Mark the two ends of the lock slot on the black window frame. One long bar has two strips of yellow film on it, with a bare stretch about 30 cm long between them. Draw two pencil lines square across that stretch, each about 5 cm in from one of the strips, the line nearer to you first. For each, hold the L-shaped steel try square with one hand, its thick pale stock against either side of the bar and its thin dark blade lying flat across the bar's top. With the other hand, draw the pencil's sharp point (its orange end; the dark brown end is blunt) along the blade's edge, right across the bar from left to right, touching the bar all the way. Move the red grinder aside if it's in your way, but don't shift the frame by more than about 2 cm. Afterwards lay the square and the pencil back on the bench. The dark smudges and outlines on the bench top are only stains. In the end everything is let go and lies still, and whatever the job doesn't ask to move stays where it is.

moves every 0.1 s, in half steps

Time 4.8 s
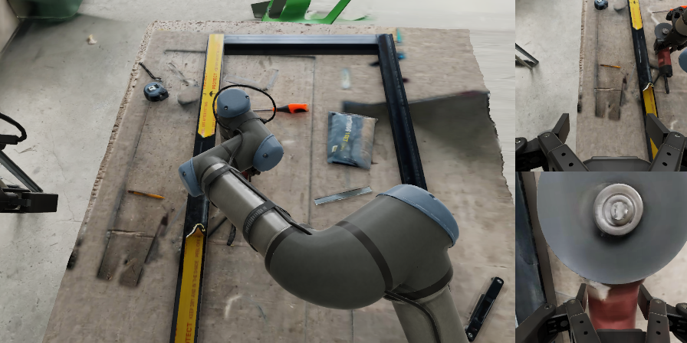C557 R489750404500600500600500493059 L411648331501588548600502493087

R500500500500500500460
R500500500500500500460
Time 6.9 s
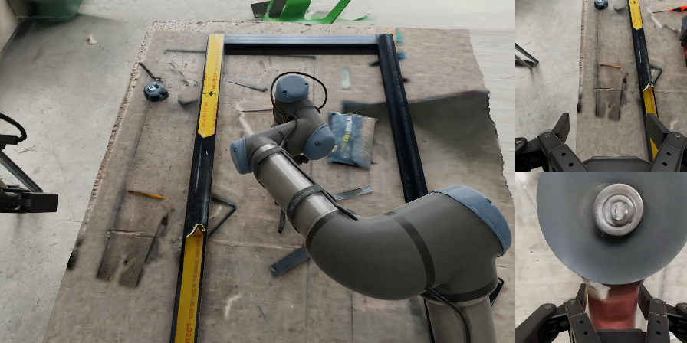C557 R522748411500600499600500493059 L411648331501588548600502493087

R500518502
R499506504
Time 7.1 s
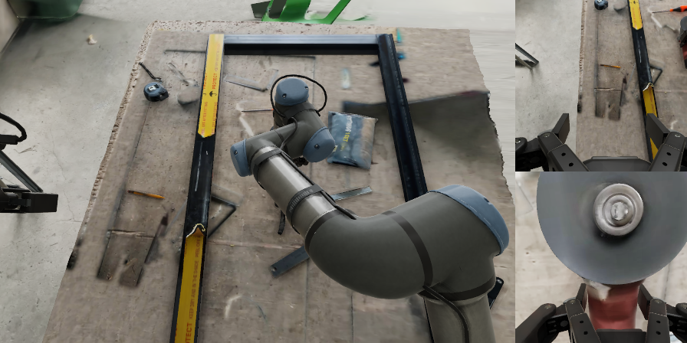C557 R522750411500600499600500493059 L411648331501588548600502493087

hold
hold
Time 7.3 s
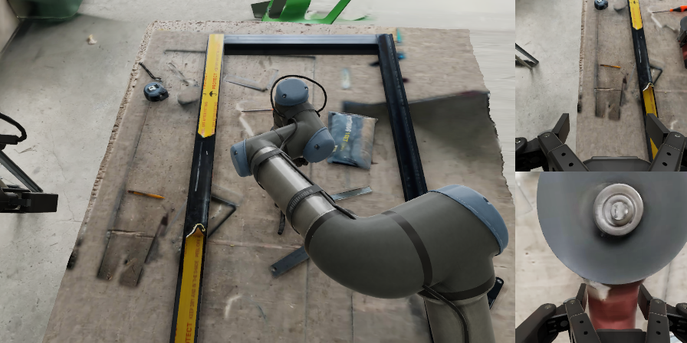C557 R522750411500600499600500493059 L411648331501588548600502493087

hold
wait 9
R500498502502500500528 L502510510498506502500
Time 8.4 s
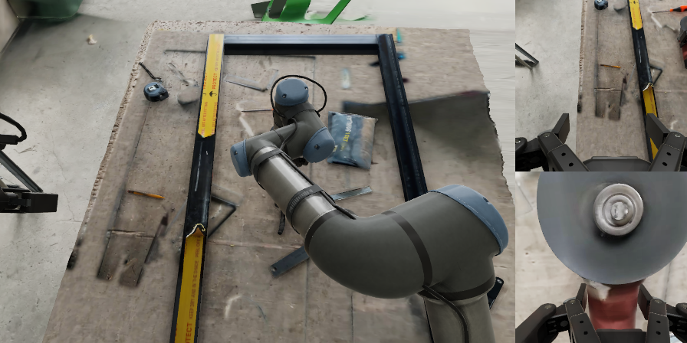C557 R522750411500600499600500493059 L411648331501588548600503493087

R500498502502500500528 L503522518495512507500
R500498502502500500528 L508552541491530516500
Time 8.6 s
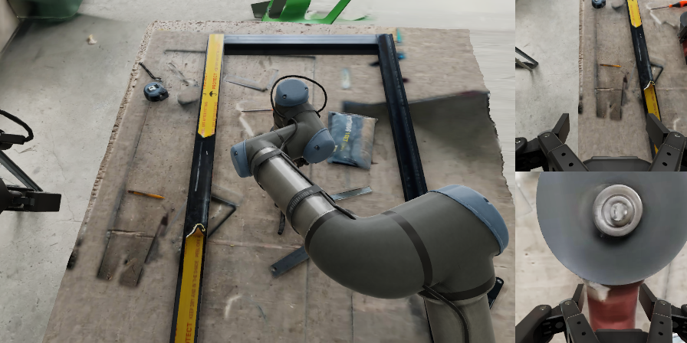C557 R522750412500600500600500493072 L411650333501588547599505488087

R500496500500500500521 L511574559486542523500
R500480500500500500510 L515600581482558526500
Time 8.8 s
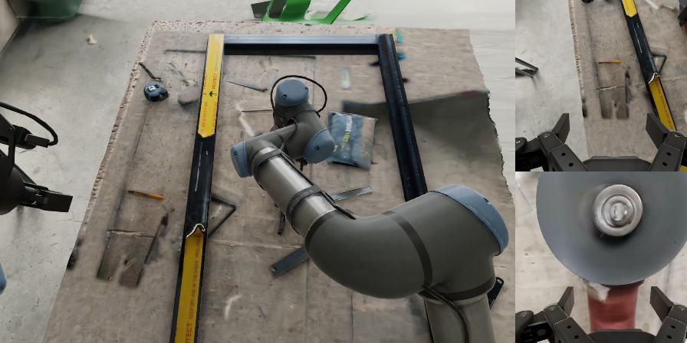C557 R522750412500600500600500493087 L412655337501590544597510477087

R500466500 L516608588481564528500
R498424502 L517616592478568526500
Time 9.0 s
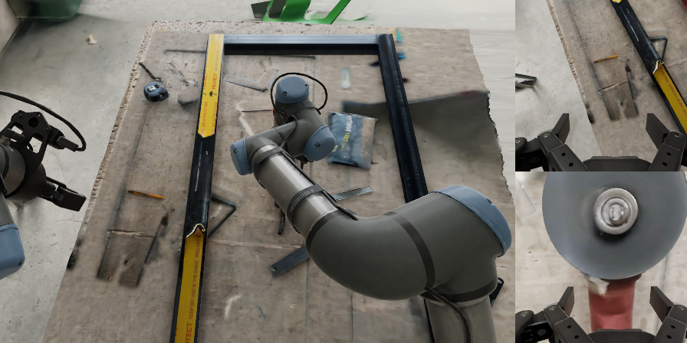C557 R522746411500600499600500493087 L413668348501593536586518452087

R498396502 L519614592478568526500
R508380486500496500500 L519614592478570522500
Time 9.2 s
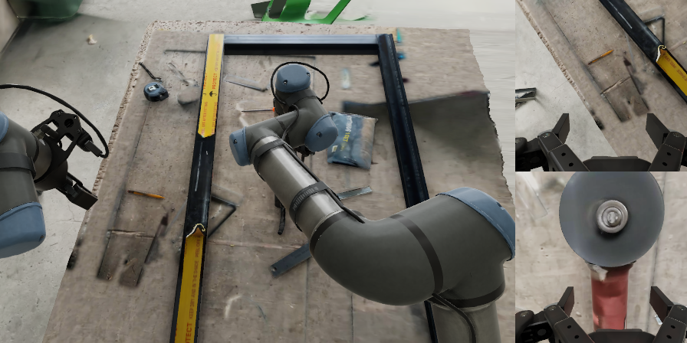C557 R522737411500600499600500493087 L415679356501596529572520434087

R517388470500492500500 L517612592479572520500
R540426432502482502500 L517612592479572516500
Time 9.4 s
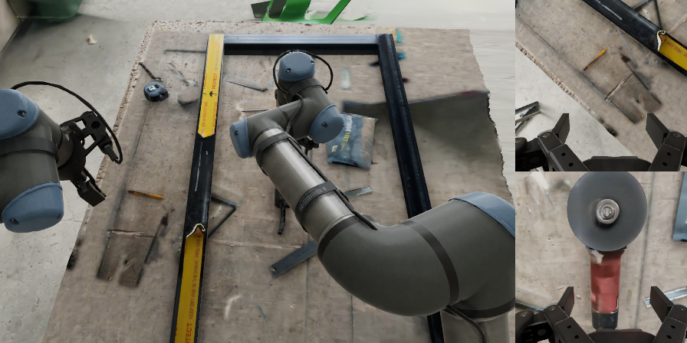C557 R523729409500600499600500495087 L416686362501597524558519421087

R557460402502474502500 L517612592478572514500
R573492377502468502500 L517612592480572512500
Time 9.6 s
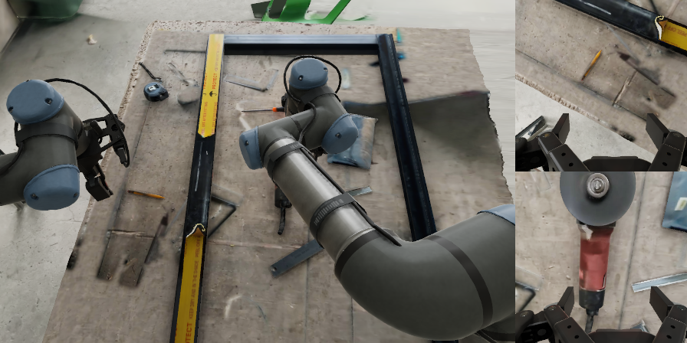C557 R530725398499600500600501505087 L418699373501599515532514406087

R574498372502466502500 L517612592479572510500
R577506368502466502500 L517614590481570508500
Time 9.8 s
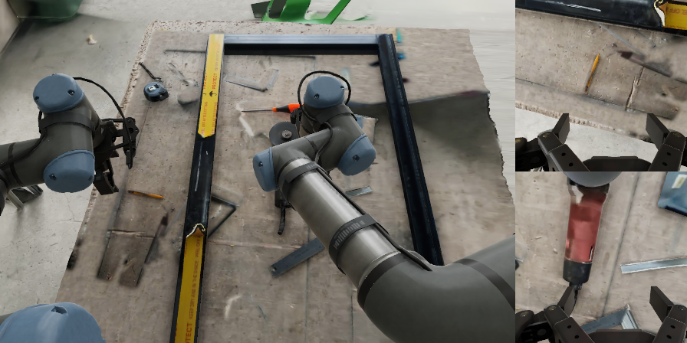C557 R537725386499600501599501516087 L419710381501600509509509401087

R575504368504466501500 L518618586481568506500
R575506368504466501500 L513618561486550503500
